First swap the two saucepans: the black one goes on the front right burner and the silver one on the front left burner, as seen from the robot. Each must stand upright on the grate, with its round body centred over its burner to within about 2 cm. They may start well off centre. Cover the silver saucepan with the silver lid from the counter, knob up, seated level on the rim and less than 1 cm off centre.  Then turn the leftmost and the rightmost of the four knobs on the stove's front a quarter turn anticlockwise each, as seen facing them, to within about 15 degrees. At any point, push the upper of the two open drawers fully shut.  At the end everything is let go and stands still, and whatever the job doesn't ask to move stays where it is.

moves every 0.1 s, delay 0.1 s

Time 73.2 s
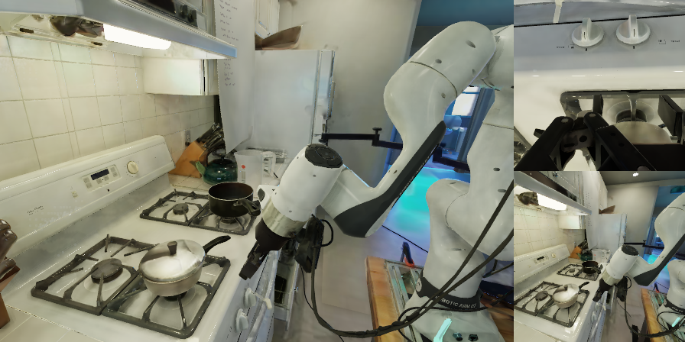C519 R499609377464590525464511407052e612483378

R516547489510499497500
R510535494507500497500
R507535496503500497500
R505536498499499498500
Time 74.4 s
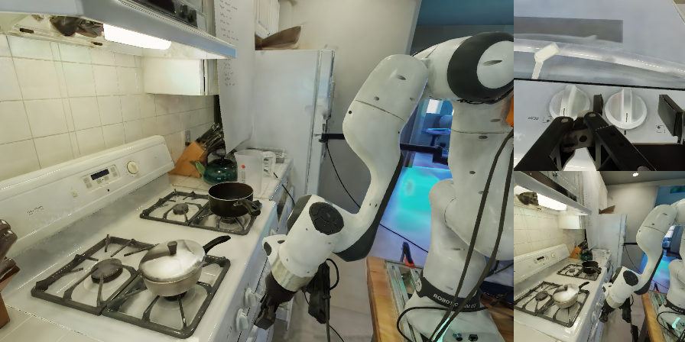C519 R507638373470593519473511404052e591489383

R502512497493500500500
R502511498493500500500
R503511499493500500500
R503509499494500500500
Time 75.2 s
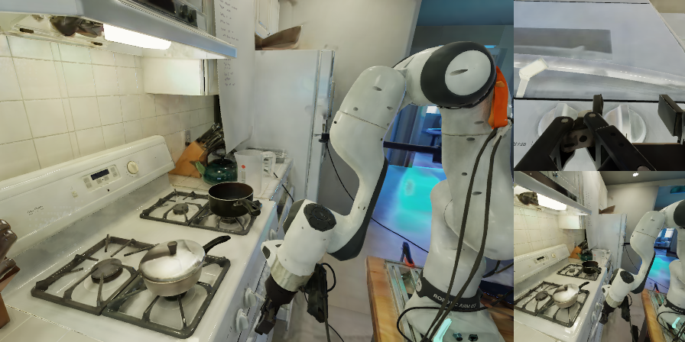C519 R508644373471595510475502403052e585492386

R503502498
R502501498
R502500499
R503500499
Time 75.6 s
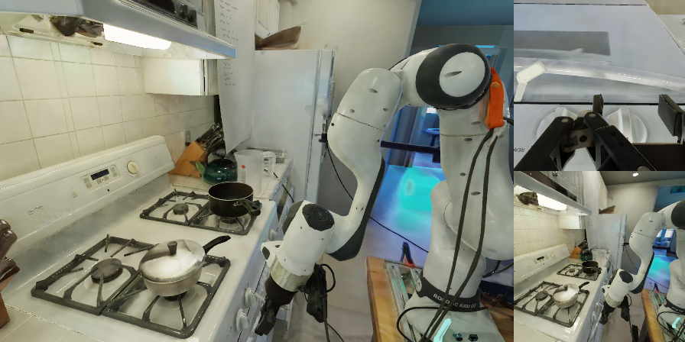C519 R507644372471595509475501403052e584493387

R503500499
R503500499
R503500499
R503500499
R503500499
R503500499
R503501499
R503501500
R503501500
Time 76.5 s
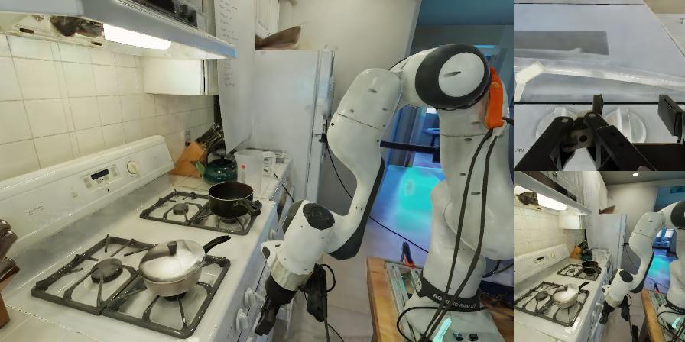C519 R508644372471595508474500403052e584493387

R503500499
R502500499
R502500499
R502500499
R502500499
R502500499
R502500500
R502500500
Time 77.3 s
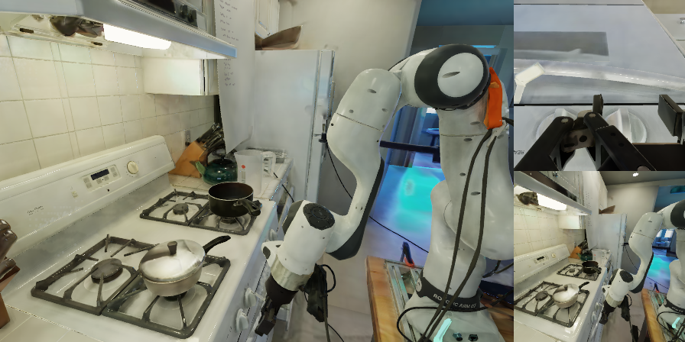C519 R508644372471595508474500403052e584493387

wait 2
R497502501
R492503502
R486505503
R482507504
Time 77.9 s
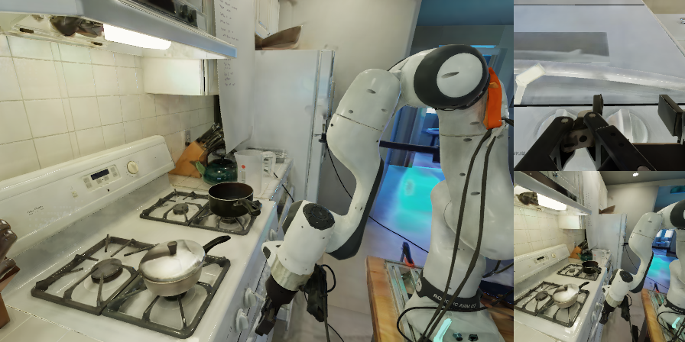C519 R507645373471595508474500404052e583494388

R481508504
R483507503
R485507503
R486506503
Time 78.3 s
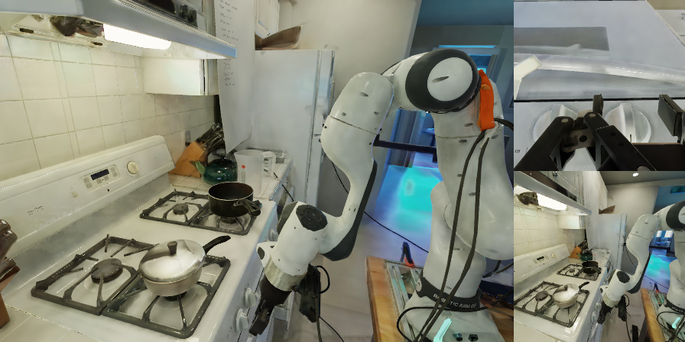C519 R504646373471595507473499404052e581495388

R486505504
R487504504
R488504504
R489504504
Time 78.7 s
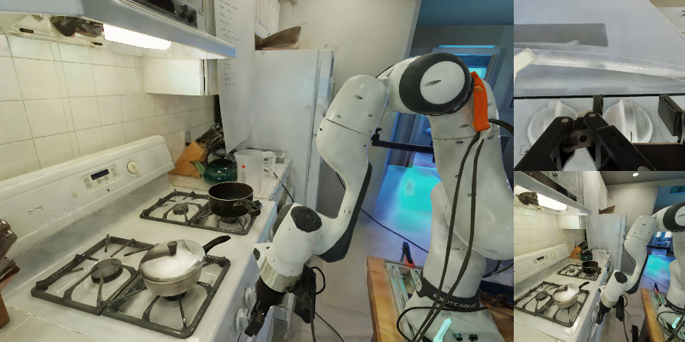C519 R501647374471595507473499404052e579497389

R491503503501499500460
R493502503502499500460
R494501503502499500460
R495501502502499500461
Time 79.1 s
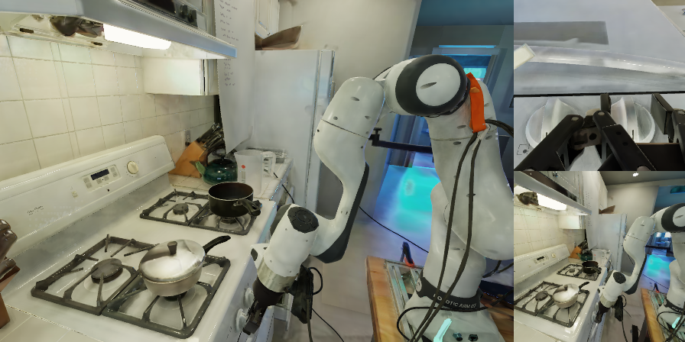C519 R500648374471595507473499404030e578497389

R495500502502499500470
R495500501502499500480
R495500502502499500490
R495500503502499500489
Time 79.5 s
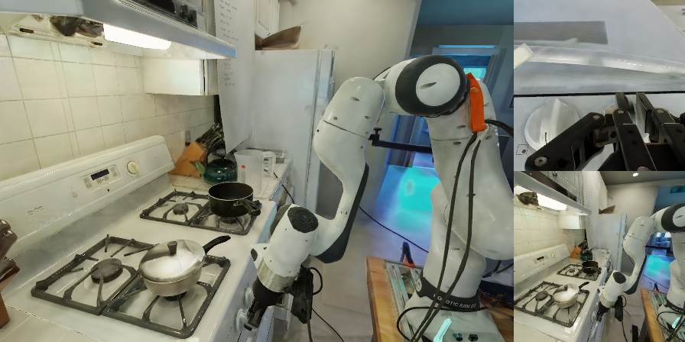C519 R500648374471595507473499404011e578497389

R495500503502499500489
R495500502
R495500502
R495500503
R495500503
R495500503510497499490
R496500504518495498490
R496500504526494497490
R496500505530493496490
R496500505531493496490
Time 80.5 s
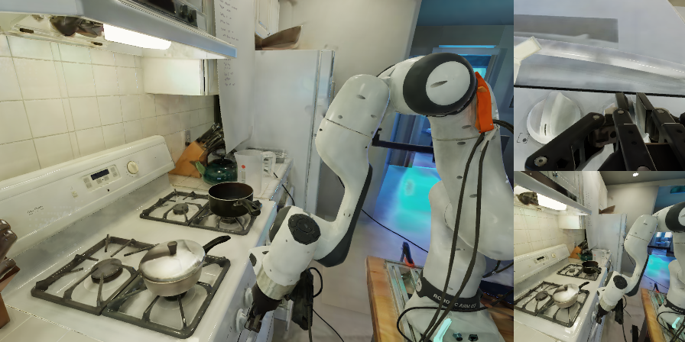C519 R500648374471594519476512404011e578497385

R495500504530493496490
R495499504529492496490
R495499504529492495490
R495499504529492495490
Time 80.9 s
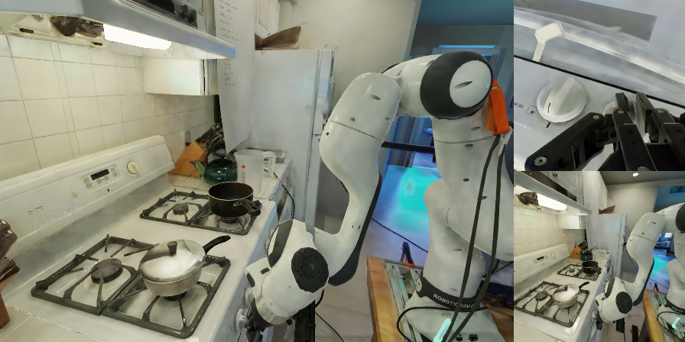C519 R500648375472586543483540410011e577498378

R495499504530491494490
R495499503530491494490
R495499503530491494490
R495499503530491493490
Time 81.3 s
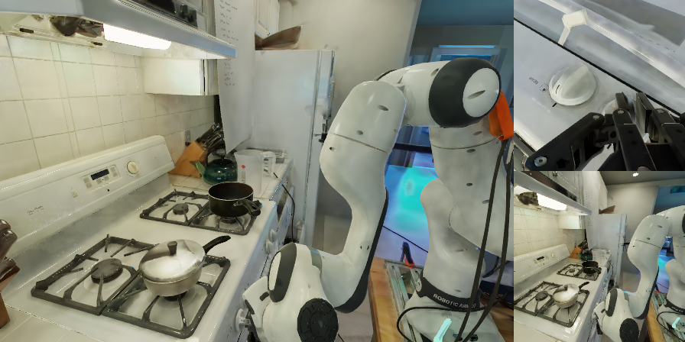C519 R500647376471572563491563423011e573501371

R495499503530491493490
R495499502530490493490
R495499502530490492490
R495499502529490492490
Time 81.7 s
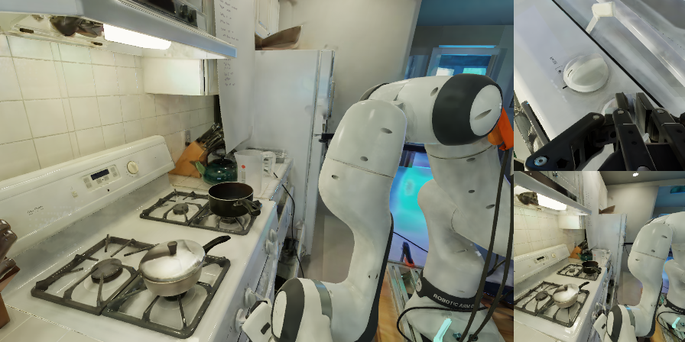C519 R500647376467551579501584446011e567509362

R495499502529491492490
R495499502529491492490
R495499501530491491490
R495499501530491491490
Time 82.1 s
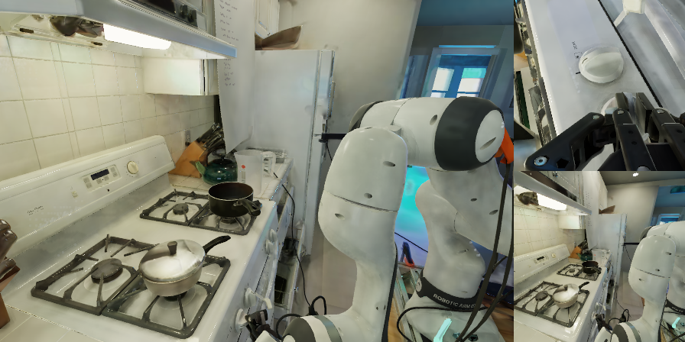C519 R500646376462534586509594467011e564516355

R495500501530491491490
R495500501522494493490
R496501501514497495490
R496501501508499496533
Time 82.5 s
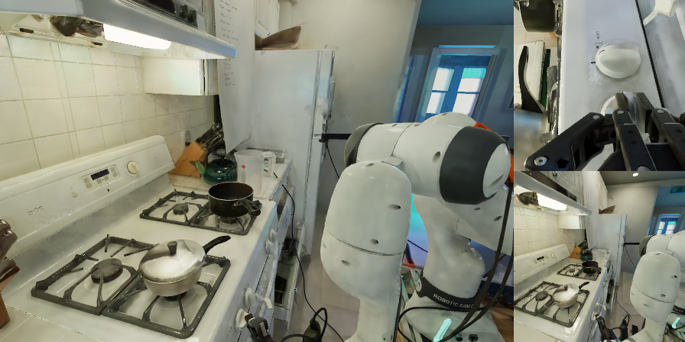C519 R499645376456515588516598491011e561524348

R496502501505500497533
R496502501504500497532
R498500500503501497523
R499498499503501497513
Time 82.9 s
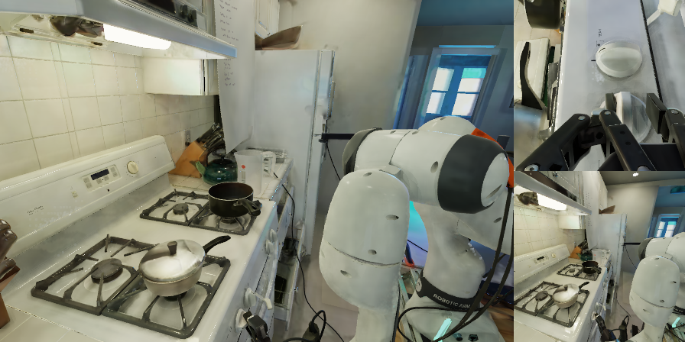C519 R499647377455513588517598495039e560526347

R499497498503501497500
R499496498503501497500
R499496498503501497500
R500496498503501497500
R500497499503501497500
R500497499503501497500
R500497499503501497500
R500497499503501497500
R500496499503501497500
